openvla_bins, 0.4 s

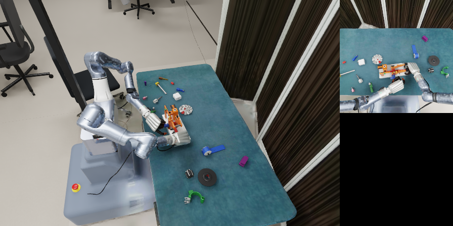R 53 153 1317, -27 -15 95, 94 -23 23, 43, tips -23 94 113, -39 128 134, -34 78 77, -48 82 64, -65 80 58. L -38 109 1328, 60 50 62, 31 57 -76, 58, tips -4 89 127, 11 135 148, 13 82 71, 32 78 72, 49 80 66. Camera 1142, -1 -67 -75

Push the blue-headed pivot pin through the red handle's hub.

128 128 128 128 128 128 117 128 128 128 128 128 128 128 128 128 128 128 128 128 128 128 132 127 129 128 128 128 157 128 128 128 128 128 128 128 128 128 128 128 128 128 128 128
